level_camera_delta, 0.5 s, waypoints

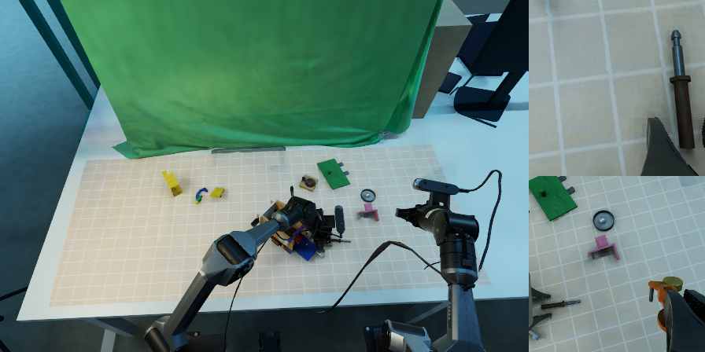R 383 759 389, 13 82 56, 98 -1 -22, 6. L 192 1012 429, 47 88 -4, -8 -1 -100, 32. Camera 1027, -2 83 56, 100 2 0

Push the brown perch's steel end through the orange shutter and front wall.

R500500500500499499494 L500501500500500500468
